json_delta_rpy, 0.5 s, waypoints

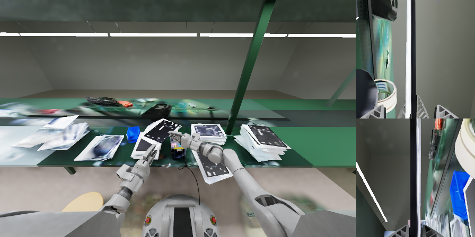R 467 81 205, 55 83 0, 1 -1 -100, 9. L 320 165 202, 96 -29 0, 0 -1 100, 44. Base. Camera -119 25 672, 87 0 -50, 0 -100 0

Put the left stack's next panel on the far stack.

{"right": {"position": {"x": 8.4, "y": -26.4, "z": -1.8}, "rotation": {"roll": -0.1, "pitch": 0.2, "yaw": -4.9}, "grip": 0.00}, "left": {"position": {"x": -10.1, "y": 2.8, "z": 0.1}, "rotation": {"roll": 0.0, "pitch": 0.1, "yaw": 0.0}, "grip": 0.37}, "base": {"forward": -0.1, "left": 0.1, "turn_left": 0.0}}
